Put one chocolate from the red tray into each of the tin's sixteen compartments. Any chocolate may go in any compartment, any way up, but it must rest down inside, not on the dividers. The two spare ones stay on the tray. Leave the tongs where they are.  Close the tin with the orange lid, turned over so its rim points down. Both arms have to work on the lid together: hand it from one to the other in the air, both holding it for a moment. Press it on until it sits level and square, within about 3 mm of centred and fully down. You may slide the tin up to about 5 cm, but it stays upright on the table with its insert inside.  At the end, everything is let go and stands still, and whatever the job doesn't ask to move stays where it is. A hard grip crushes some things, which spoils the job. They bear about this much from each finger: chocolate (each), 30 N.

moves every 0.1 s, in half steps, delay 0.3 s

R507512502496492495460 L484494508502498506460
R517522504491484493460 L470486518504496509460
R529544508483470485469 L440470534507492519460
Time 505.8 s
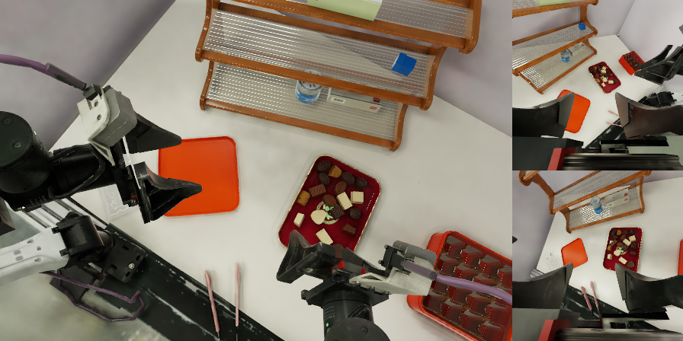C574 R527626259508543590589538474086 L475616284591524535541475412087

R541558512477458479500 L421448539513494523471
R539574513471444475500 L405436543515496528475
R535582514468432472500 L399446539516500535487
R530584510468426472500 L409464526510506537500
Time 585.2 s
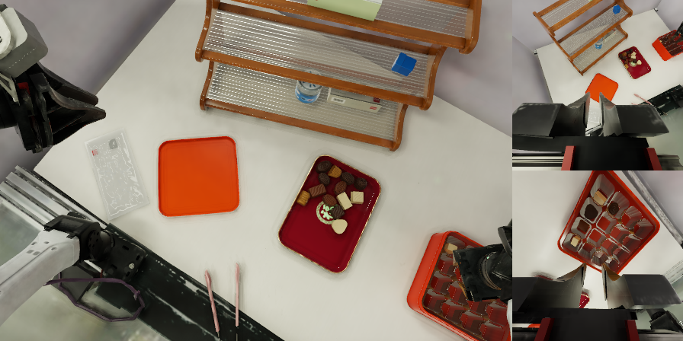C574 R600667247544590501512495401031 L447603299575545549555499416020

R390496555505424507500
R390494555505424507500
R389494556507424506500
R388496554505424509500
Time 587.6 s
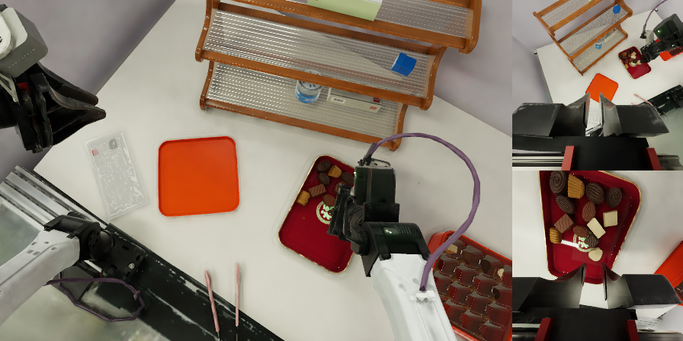C574 R549678272508593535596502473031 L447603299575545549555499416020

hold
R503508507504502499514
R503516518506502500514
R505524518506502500511
R506530515502502499500
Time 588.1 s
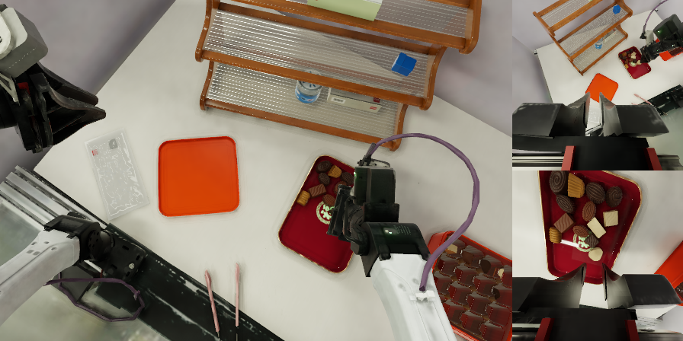C574 R549679272508593535596502474032 L447603299575545549555499416020

R505528509
R505524507
R506522504
R505520502
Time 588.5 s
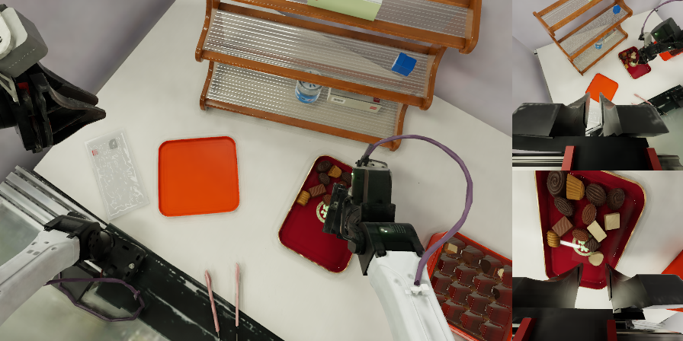C574 R549682273508593536596502474044 L447603299575545549555499416020

R505518502
R505516502500502500500
R505514502
R504512500498502501500
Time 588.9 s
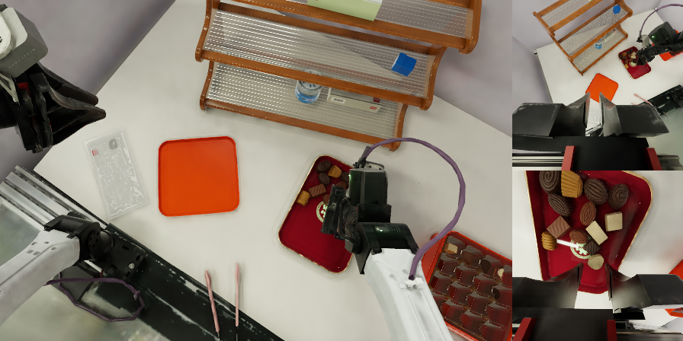C574 R549686273508593536596502474044 L447603299575545549555499416020

R504508499
R504504500
R504502500
R504502500
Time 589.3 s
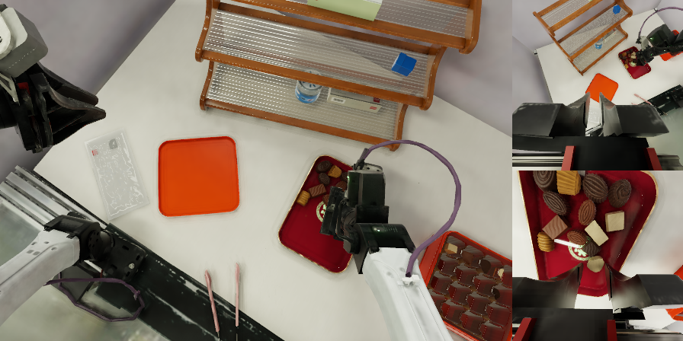C574 R549688273508593535596502474044 L447603299575545549555499416020

R504502500
R504502500
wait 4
R503498501500500500494
R503498501500500500494
R501498502500500500488
R503498501500502500488
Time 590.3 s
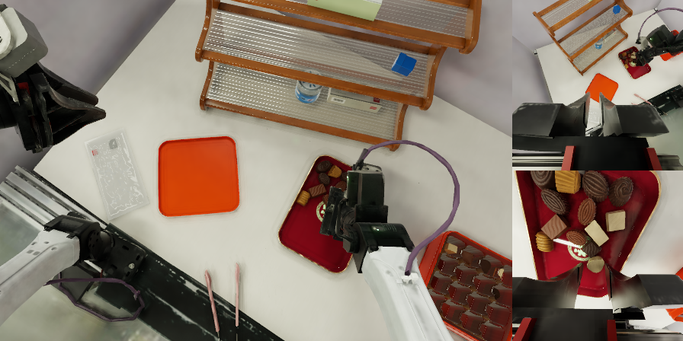C574 R549688273507593535596502474044 L447603299575545549555499416020

R503498501500502500488
R503498501500500500489
R503498501500500500494
R501498502500500500494
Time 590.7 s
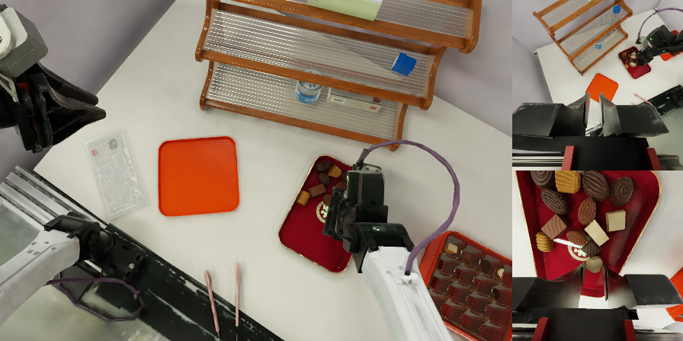C574 R549689273507593535596502474033 L447603299575545549555499416020

R501474502500500500494
R500450500501500497504
R521410492501504497500
R540372487504508499500
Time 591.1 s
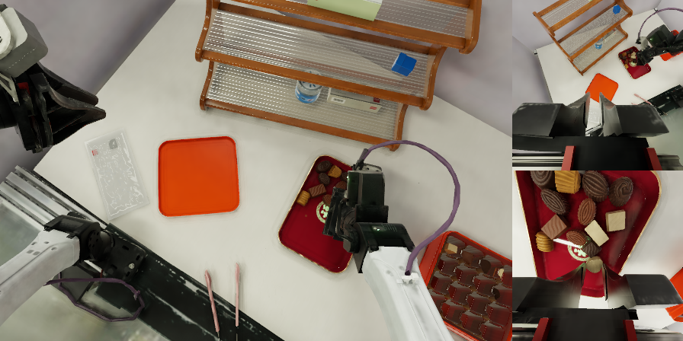C574 R549689273507593535596503474032 L447603299575545549555499416020

R586370467506512498500
R622384449506514498500
R643418426499514498500
R646442416496510500500
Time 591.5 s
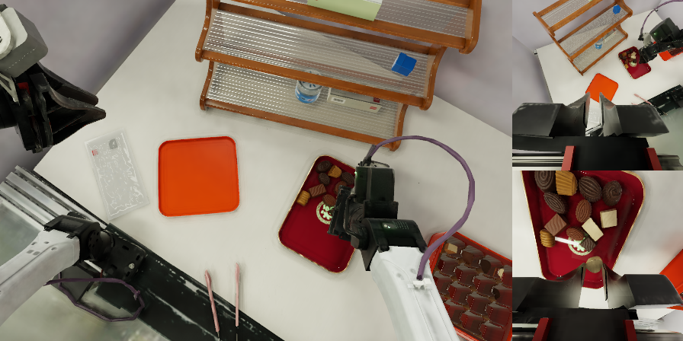C574 R552680272508594534596502471032 L447603299575545549555499416020

R639452423496506501500
R635448429502502499500
R638448436504502499500
R639452438506500498500
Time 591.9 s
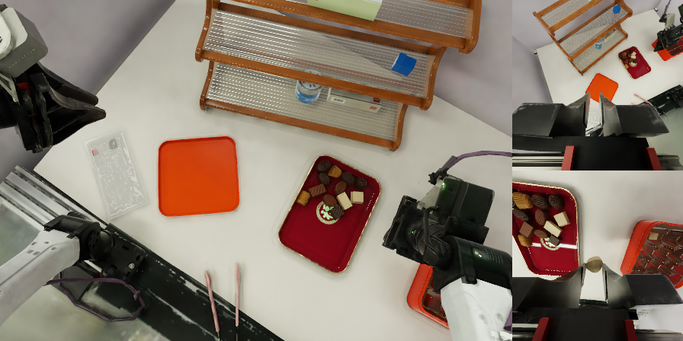C574 R576670262513594532591501458032 L447603299575545549555499416020

R639464438506500498500
R640480440502500499500
R617510446
R596528459499494503500
